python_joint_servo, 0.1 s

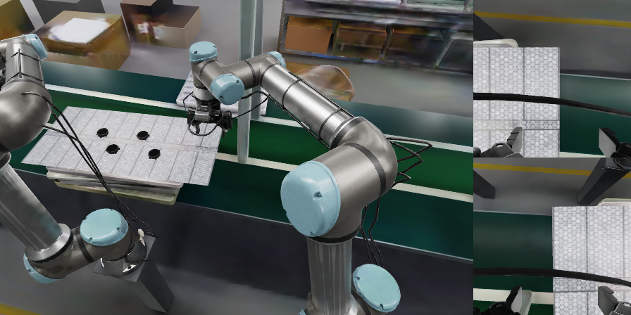R joints 134 -68 71 -92 -90 40, 375 158 281, 0 0 -100, -6 100 0, 87. L joints 133 -79 84 -95 -90 39, 323 872 279, 0 0 -100, -7 100 0, 87. Camera -295 -83 978, 64 14 -76, 22 -98 0
right.servo_j([2.335, -1.195, 1.231, -1.600, -1.569, 0.700])
right.gripper.move(0.087)
left.servo_j([2.323, -1.378, 1.472, -1.660, -1.571, 0.686])
left.gripper.move(0.087)

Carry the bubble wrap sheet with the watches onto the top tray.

right.servo_j([2.334, -1.195, 1.228, -1.598, -1.569, 0.700])
right.gripper.move(0.088)
left.servo_j([2.325, -1.381, 1.473, -1.659, -1.572, 0.688])
